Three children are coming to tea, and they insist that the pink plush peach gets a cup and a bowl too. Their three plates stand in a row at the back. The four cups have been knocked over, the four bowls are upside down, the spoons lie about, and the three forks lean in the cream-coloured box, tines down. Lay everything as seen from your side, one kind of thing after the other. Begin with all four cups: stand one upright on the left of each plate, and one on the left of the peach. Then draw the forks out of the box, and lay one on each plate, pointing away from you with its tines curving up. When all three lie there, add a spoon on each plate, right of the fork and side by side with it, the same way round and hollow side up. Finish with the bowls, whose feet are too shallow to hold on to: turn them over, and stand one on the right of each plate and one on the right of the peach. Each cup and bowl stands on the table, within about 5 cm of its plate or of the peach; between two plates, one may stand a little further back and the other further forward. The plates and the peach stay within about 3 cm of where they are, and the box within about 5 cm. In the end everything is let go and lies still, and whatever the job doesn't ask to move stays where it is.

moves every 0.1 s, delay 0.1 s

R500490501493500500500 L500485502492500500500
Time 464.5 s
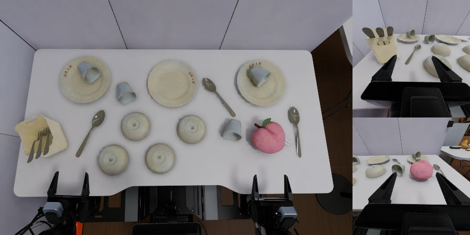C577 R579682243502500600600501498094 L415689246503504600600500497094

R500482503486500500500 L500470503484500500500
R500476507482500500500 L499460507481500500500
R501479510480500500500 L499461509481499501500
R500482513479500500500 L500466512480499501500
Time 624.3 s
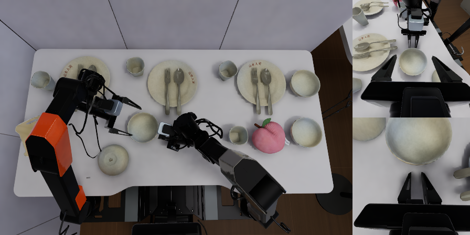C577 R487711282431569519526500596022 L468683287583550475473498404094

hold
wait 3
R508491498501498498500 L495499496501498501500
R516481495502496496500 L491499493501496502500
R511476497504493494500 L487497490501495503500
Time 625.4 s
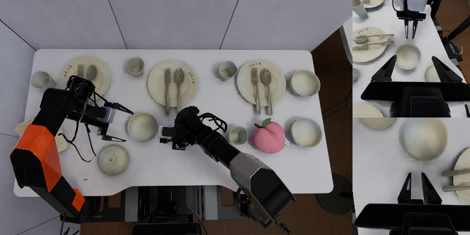C577 R492702280439578513507489599022 L462683282582554482481498402094

R487488501506487487500 L483498487501494504500
R486489501505486487500 L484497487501494504500
R485490501505486487500 L483497487501494504500
R485493501505486488508 L483497486501494503500
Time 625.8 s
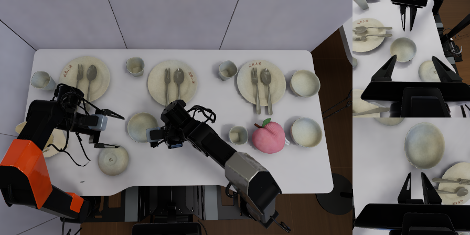C577 R488694280453588510483479596022 L455682276579560490489498401094

R485495500505486488508 L483498486501493503500
R489500497507487488505 L483498487501493504500
R490503495508486489500 L483497487501494504500
R495507489508486489500 L484497487500494503500
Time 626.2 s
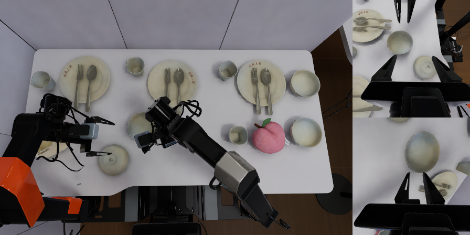C577 R485691280463592512464474589029 L449681272577564497497499400094

R496508488510486491500 L484498486500494503500
R497505488509486492500 L484498487501494504500
R496500489507489493500 L487498488501495503500
R495498492506491494500 L490498490500497502500
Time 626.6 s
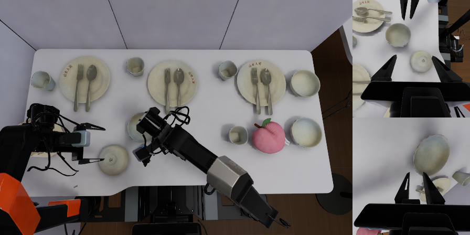C577 R484693276473595518443470576029 L442680267573568504506500400094

R496500495503495497500 L494500494
R496506497501497497500 L495500496500498501500
R496509500501497497500 L494500496
R495511500502496496500 L494499495501498501500
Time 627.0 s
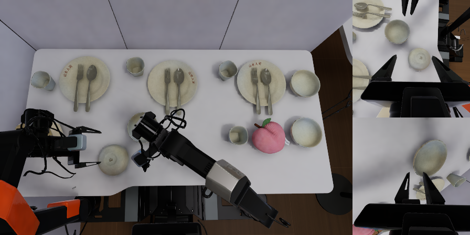C577 R483693275475595519438469572029 L440680265572569505508499400094

R495511500502496496500 L494499495500497502500
R495511499502496497500 L494499494500497502500
R496509499501498497500 L495499495
R497505499 L498500497
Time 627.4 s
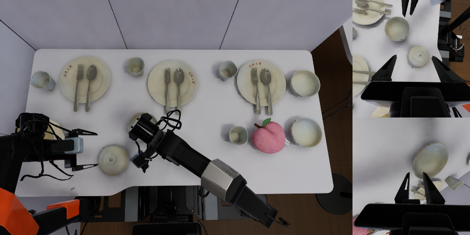C577 R482695275477595521433469568029 L438680263571570507511500401094

R498505499
R499503499
R499503499
R499502499
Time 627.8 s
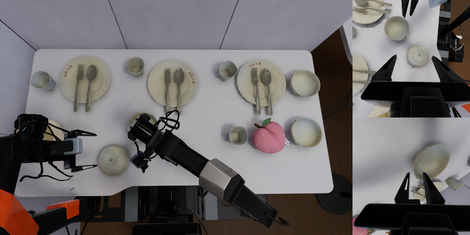C577 R481696275478595521433470567029 L438680263570571507511500401094

R499502499
hold
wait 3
R500509502
R499516503
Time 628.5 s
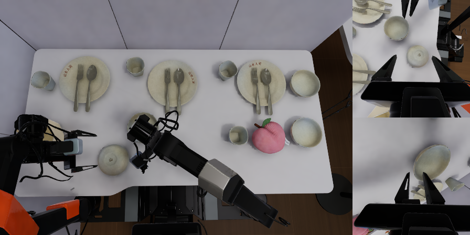C577 R481697275478595521432470567029 L438680263570571507511499401094

R501517503
R501513503
R501507502
R501505502
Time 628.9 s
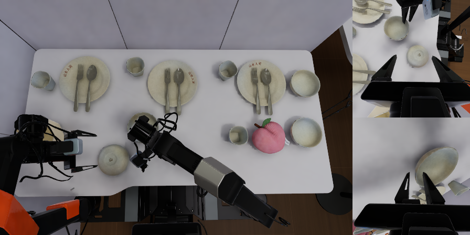C577 R480703276479596520432471567029 L438680263570571507511499401094

R500505503
R500506503
R500506503
R499506503
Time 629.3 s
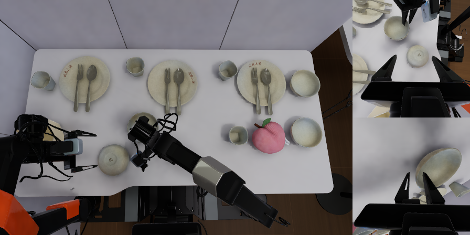C577 R480706276479595521432470567029 L438680263570571507511500401094

R500507503
R500505503500500500470
R501502502500500500470
R501500502500500500484
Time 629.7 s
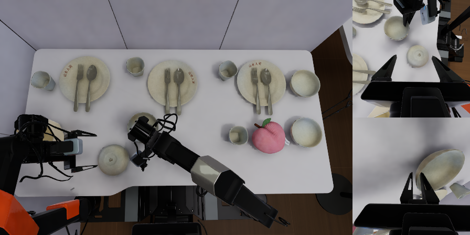C577 R479707277478595521432470567007 L438680263570571507511500401094

R502501501500500500494
R502500502500500500494
R502500501500500500494
hold
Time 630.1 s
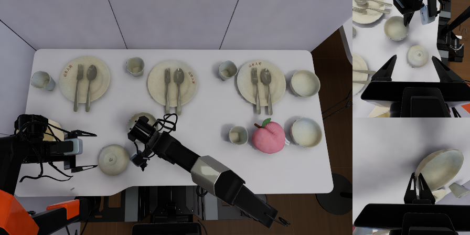C577 R479707277478595521432469567007 L438680263570571507511500401094

hold
hold
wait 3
R502491501
R504482502
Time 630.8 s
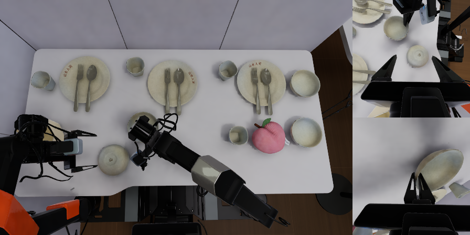C577 R480707277478595521432470567007 L438680263570571507511500401094

R511479507499500500494
R513476512
R521479518500501501494
R526481520
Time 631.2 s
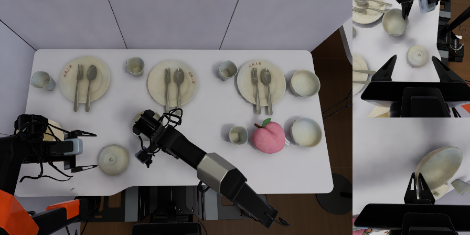C577 R487702280482597518431475567006 L438680263570571507511500401094

R528483522500501502494
R530484521
R531484521500501501494
R531484520
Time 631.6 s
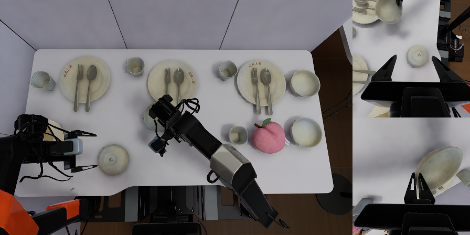C577 R498699287482597516430476568006 L438680263570571507511500401094

R530486521
R531488521501500502494
R532489520500501501494
R533491520
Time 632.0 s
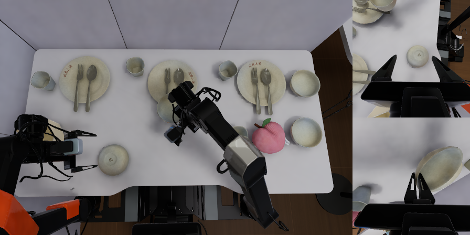C577 R510696295483597515430477568006 L438680263570571507511500401094

R532493520
R533494519500501502494
R533495518
R534497518
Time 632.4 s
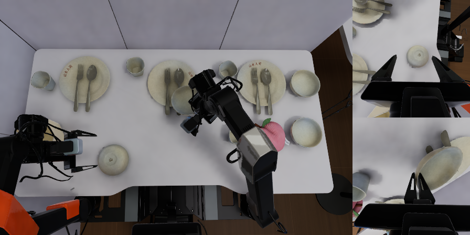C577 R523695302482597514430478568006 L438680263570571507511500401094

R534500517
R534501514503501501494
R534503512504501502494
R533502509504501502494
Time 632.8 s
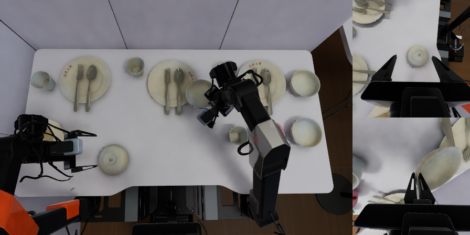C577 R537697308482597515430477568006 L438680263570571507511500401094

R522499506503501502494
R515502505504501502494
R512506503505500502494
R513507502504500502494
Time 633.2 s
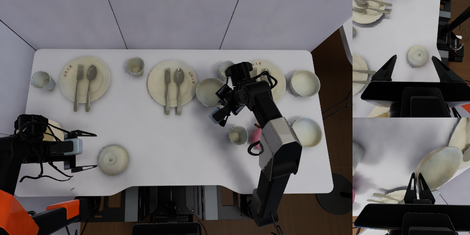C577 R546701310481596518431473568006 L438680263570571507511500401094

R510504501503500502494
R505503503503500502494
R501503502
R500503502
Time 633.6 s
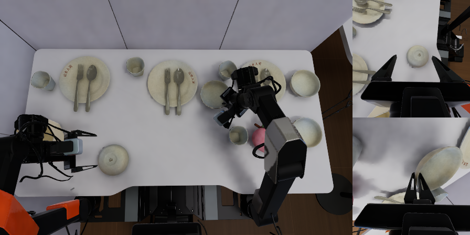C577 R550705310480596519432473568006 L438680263570571507511500401094

R499502502
R499503502
R499504502
R500505501
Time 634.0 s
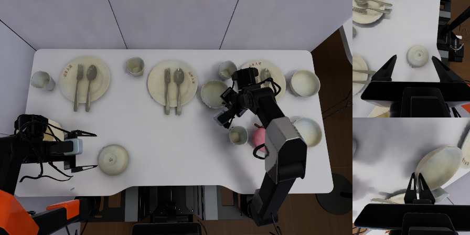C577 R550706311479596521432470567006 L438680263570571507511500401094

R500504500
R500502500
hold
hold
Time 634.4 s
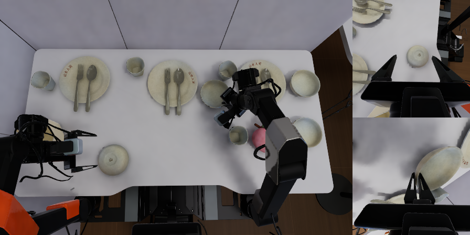C577 R550707311478595522432469566006 L438680263570571507511500401094

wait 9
R500501500500500500520 L499502499
R500501499500500500520 L498504498
R499500499500500500515 L498506497
R499496501 L498506497
R500488499 L498506497500499500500
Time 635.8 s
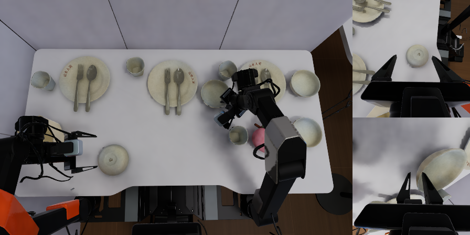C577 R550708311479596520432470567025 L437681262571570507511499401094

R500482496 L497507497
R497478491499502501500 L497508496
R493475488498503502500 L497508496
R482479483496504502500 L497507496
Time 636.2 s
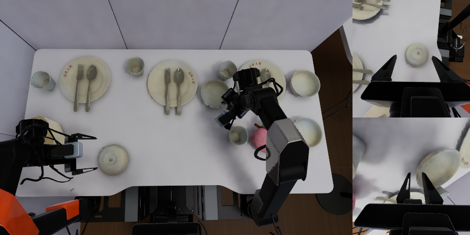C577 R550703307479596518434473570025 L436684260571570508512499401094

R473482480495505503500 L497507497
R472486481496503503500 L498506498
R470488484496502503500 L498505498500499500500
R466489485495504503500 L498505497
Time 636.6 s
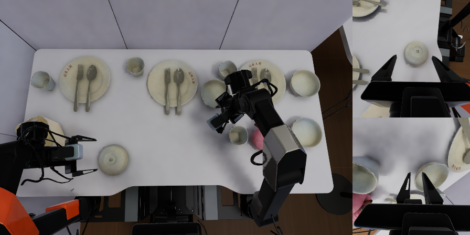C577 R542699301478597513439476576025 L436686259571570508512499401094

R462490485494504503500 L498506497
R475495490496501502500 L499504498
R475497492496501502500 L498504498
R470496490494504502500 L498505498
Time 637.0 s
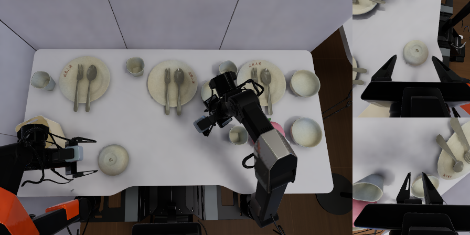C577 R531695297475597508444479580025 L435688258571570508512499401094

R461495488494503503500 L498506498
R473498492497500502500 L498504499
R475500492497501502500 L498504498
R470499488495504503500 L498505498500499500500
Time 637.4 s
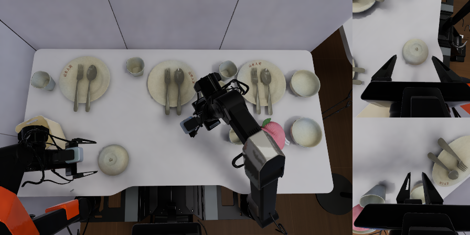C577 R520693293473596504449482584025 L434690258571570509512500401094

R462498485495503504500 L498506497
R475499489497501502500 L499503498
R476501488497502502500 L499504499
R471501485495505504500 L498505499
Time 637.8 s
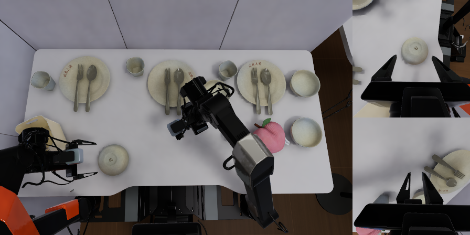C577 R510693289470595500454485588025 L434691257571570509513500401094

R463500480495503505500 L498506497
R476500487498501503500 L499504498
R477501487498502503500 L499504499
R472501485496505504500 L498505499
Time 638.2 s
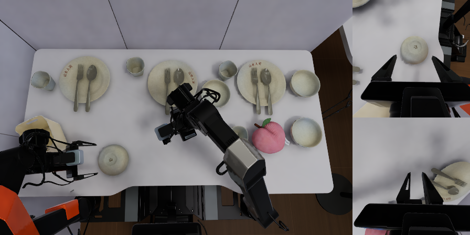C577 R500693283466594497460488591025 L434693256571570509513500401094

R465501479496503504500 L498506498
R477502485498501502500 L498504498
R477503486498502503500 L499504499
R472502484496505504500 L499504499500499500500
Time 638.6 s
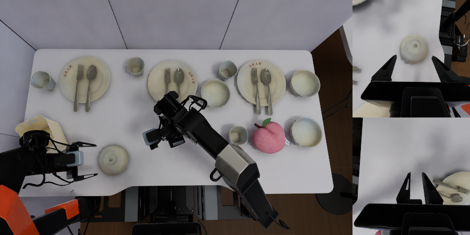C577 R489694278461592496467490594025 L433695256570570510513500401094

R465502478496504504500 L499505499
R477502485498501503500 L499503499
R477503486498501503500 L499502499
R473502484496505504500 L499503499
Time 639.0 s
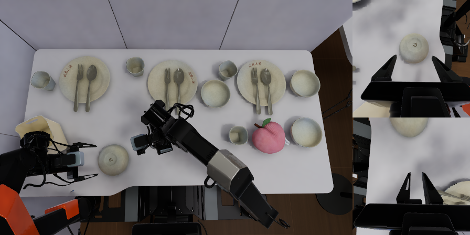C577 R479695272457590495473493596025 L433696255570570510514500401094

R466504478496504505500 L499504499
R477503483498501503500 L499503500
R482504485498501503500 L500503500
R482505487497504503500 L499504500
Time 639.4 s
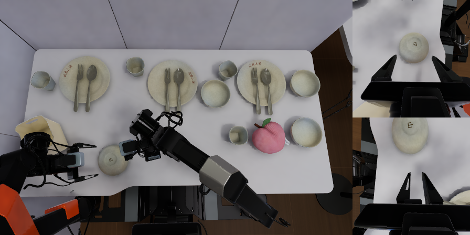C577 R469696266452588494479495598025 L433697255570570510514501401094

R482505486497503503500 L500504499
R483503487498501503500 L500504500
R487503489498501502500 L499503500
R490503491498501501500 L499503500
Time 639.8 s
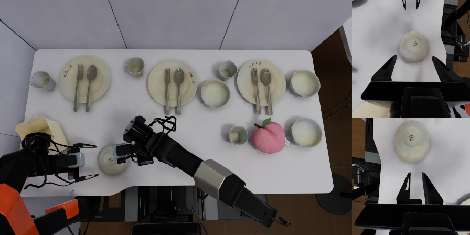C577 R464697263449586494483497598025 L433698255570570510514501401094

R494502494 L500502500
R495504496499501501500 L500503500
R495505496 L500504499
R496505494 L500504499
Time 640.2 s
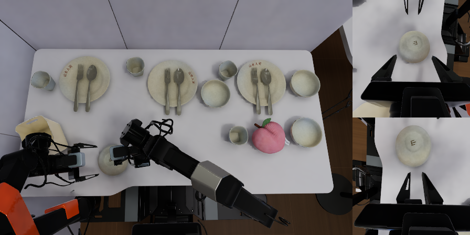C577 R461699261448585493485499599025 L433699255570570511514501401094

R495504495499500501500 L500504500
R496504496 L499504500
R498503497 L499503500
R499501497 L500502500
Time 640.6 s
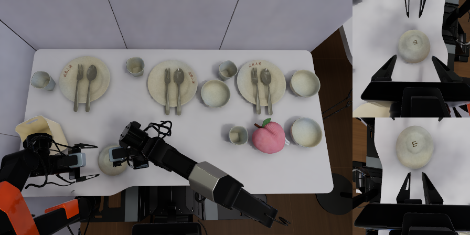C577 R460700260447585493485499599025 L433700255570570510514500401094

R499500498
R499500498
R499500498
R499499498
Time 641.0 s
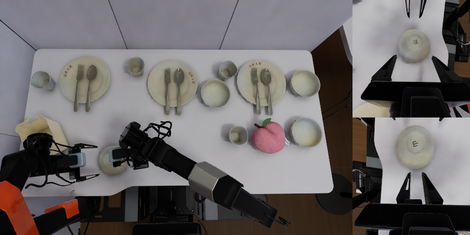C577 R460701260447585493485499599025 L433700255570570510514501401094

hold
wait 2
R499514498 L500515499
R499528498499501500500 L500530498
R501523497 L500523496
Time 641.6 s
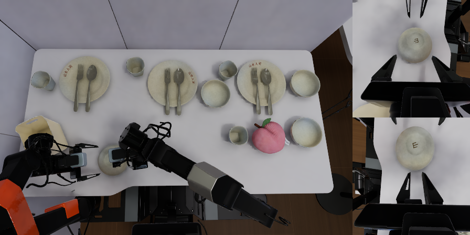C577 R459705259446584493485499599025 L433706255570570511514501401094

R502517498 L499518496
R500515500 L500523493496499499500
R497511499 L505519489493499497500
R500500500 L500500500500500500500
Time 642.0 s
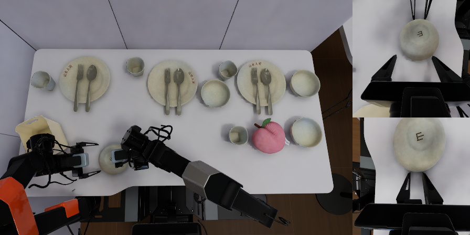C577 R459711259447585492486500599025 L431708258568572517514510401094

R500500500 L500500500
L496503497
L495504499
L498503497497498499500
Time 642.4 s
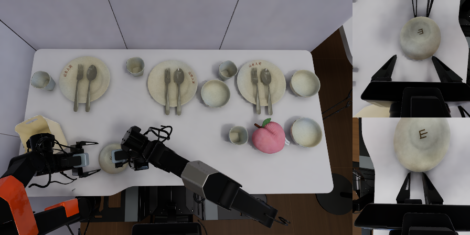C577 R459712259448585492486500599025 L430708260567572518513513402094

L501503495496499498500
L501503495497499498500
L502503494496499499500
L502503494496500499500
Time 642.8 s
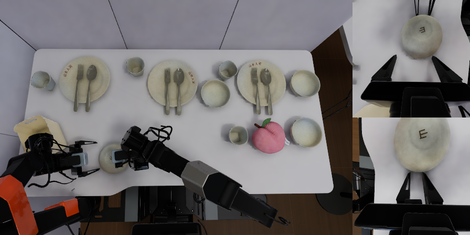C577 R459712259448585492486500599025 L430708260567572519514513402094

L502502494497500498500
L502502494497500499500
L502502495497500499500
L502502495497500499500
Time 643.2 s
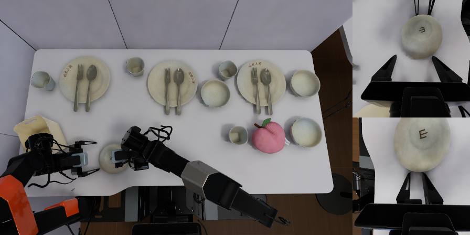C577 R459712259448585492486500599025 L430708260567572519514513402094

R505496501 L504500492493499504500
R511492503 L506497490489499509500
R520491506 L509497492491501513500
R526491508 L506496502497501515500
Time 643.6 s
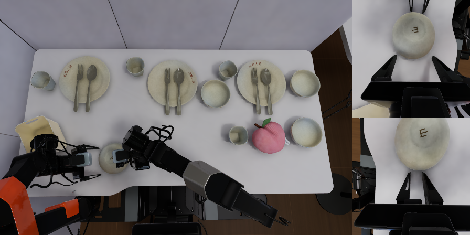C577 R461710259448585492485501599025 L431710254562578507517495402094

R527496508 L503500510505502509500
R525499507 L501507513509503503500
R518502505 L515506515509501496500
R511503504 L528504514507500491500
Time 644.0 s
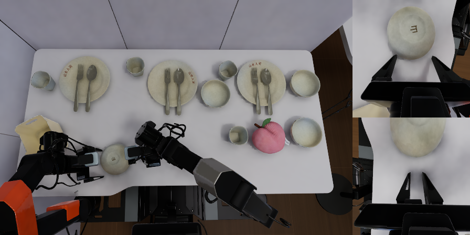C577 R471711262448585492486501599025 L435711255559581506517495402093

R500500500 L500500500500500500500
R500500500 L500500500500500500500
L498498501498496500500
L499499504
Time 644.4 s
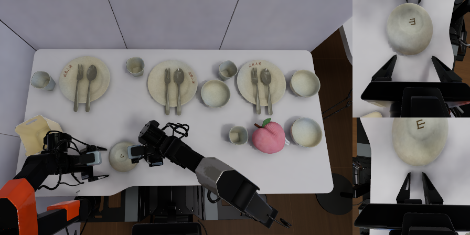C577 R472711262448585492486500599025 L438711254564577505518492402094

L498499504502500503500
L497498504502500503500
L497497504502500503500
L497497505502500503500
L497497506503500503500
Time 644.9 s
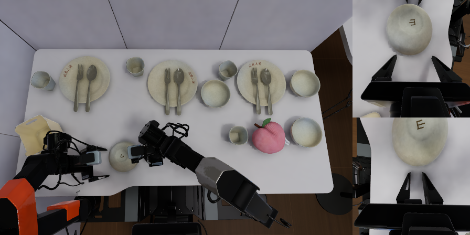C577 R472711262448585492486500599025 L438711253564577505518491402094

L497498506504500503500
L497498506504500503500
L498495506505501502500
L498492506506501501500
L502491511509502500500
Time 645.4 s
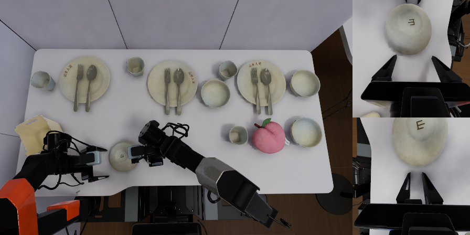C577 R472711262447585492486500599025 L438710252564577503517489402094

L505491518512502499500
L505491520512502499500
L504492520512502499500
L505493521512502499500
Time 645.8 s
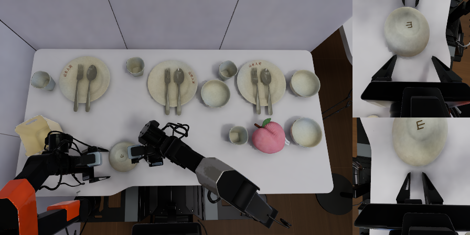C577 R472711262447585492486500599025 L440710253566575504516491402094

L505494521513501499500
L505494521513501499500
L504493518511502499500
L502493516509501500500
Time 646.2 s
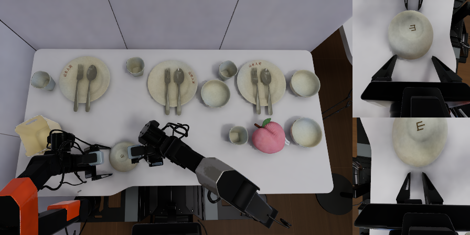C577 R472711262447585492486500599025 L441711255567574507515495401094

L500494515509501500500
L500494514509501501500
L500494514508500501500
L499493514508500501500
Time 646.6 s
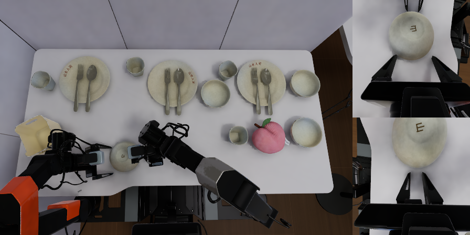C577 R472711262447585492486500599025 L442711256568573507514496401094

L499494514508500501500
L499494514508500501500
L499493514508501501500
L500493511507500501500
